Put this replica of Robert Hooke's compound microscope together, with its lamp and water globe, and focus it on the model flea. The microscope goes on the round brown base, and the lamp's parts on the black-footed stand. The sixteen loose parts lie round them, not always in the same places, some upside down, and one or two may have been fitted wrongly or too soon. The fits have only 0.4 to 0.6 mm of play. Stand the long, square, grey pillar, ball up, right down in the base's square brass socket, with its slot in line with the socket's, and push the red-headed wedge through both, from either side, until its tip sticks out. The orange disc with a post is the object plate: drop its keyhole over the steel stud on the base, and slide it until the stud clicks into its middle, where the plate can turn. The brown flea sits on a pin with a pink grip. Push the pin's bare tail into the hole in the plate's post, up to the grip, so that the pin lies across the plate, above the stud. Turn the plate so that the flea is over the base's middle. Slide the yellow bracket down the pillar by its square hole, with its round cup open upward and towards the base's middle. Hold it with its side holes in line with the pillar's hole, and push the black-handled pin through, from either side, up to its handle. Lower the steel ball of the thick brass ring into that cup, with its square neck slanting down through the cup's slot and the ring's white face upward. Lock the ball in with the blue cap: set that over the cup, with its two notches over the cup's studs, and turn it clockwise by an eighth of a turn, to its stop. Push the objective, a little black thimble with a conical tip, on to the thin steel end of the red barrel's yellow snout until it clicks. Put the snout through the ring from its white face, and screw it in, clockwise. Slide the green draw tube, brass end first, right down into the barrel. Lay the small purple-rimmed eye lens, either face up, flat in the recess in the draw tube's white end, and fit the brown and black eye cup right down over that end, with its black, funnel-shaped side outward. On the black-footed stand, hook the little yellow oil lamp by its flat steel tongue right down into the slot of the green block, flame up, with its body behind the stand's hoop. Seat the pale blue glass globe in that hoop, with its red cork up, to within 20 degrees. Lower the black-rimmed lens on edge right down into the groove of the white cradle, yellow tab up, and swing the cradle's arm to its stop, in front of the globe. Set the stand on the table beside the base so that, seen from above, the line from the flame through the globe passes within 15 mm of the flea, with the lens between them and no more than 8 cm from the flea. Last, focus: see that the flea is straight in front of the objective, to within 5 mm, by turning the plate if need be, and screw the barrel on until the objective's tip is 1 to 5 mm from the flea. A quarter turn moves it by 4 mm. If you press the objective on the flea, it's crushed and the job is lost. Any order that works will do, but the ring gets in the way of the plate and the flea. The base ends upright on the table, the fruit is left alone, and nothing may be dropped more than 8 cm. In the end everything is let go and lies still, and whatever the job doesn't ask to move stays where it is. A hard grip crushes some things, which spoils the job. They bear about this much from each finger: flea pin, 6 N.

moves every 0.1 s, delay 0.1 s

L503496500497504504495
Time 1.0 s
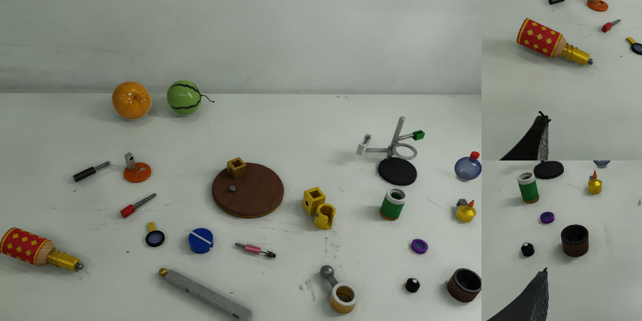C542 R588603291507540591599509489100 L438603288508542590599487498100

L507491500494507508495
L510486502492512512491
L512484503491514514493
L515484505490516514490
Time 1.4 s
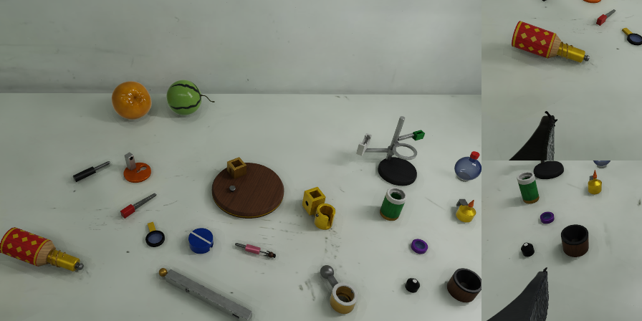C542 R588603291507540591599509489100 L440600289510548587599496490091

L515485506489516515493
L515486507490517515490
L515487509490518515493
L516488510491518514490
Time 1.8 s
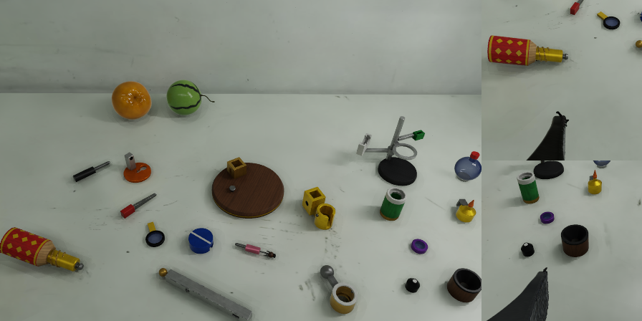C542 R588603291507540591599509489100 L445595291517560578596509473079

L517489511491519514493
L520491512491520512490
L520493513491520511493
L521494514491520510490
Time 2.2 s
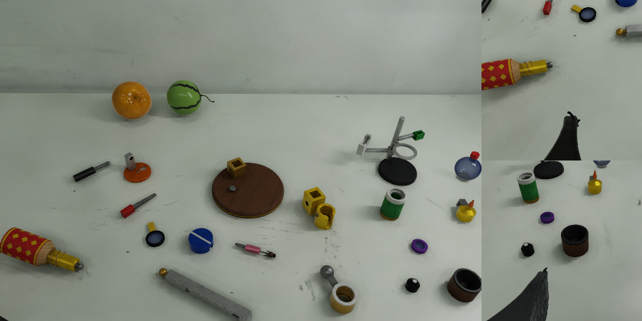C542 R588603291507540591599509489100 L450591295522570568585520452067

L522495514491520510493
L523497515491521510491
L524499515492521509494
L526501515492522509490
